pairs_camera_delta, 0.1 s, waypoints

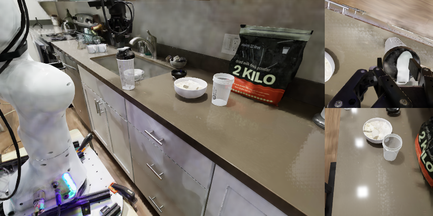R -190 -316 841, 4 87 50, -84 -24 49, 51. Camera 415, 0 -86 -51

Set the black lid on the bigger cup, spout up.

position x=-5 y=+0 z=+1 rotation rx=+0.5 ry=-1.5 rz=+1.9 grip=+1
